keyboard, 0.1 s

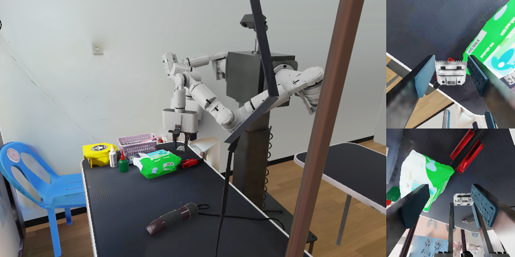R -56 489 1226, -16 92 -35, 92 1 -39, 58. L -58 514 1141, 0 100 0, -94 0 33, 45. Camera 653, 0 34 94, 100 0 0

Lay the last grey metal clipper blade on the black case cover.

R> f3 s10 x1 L> f1 s1 x10
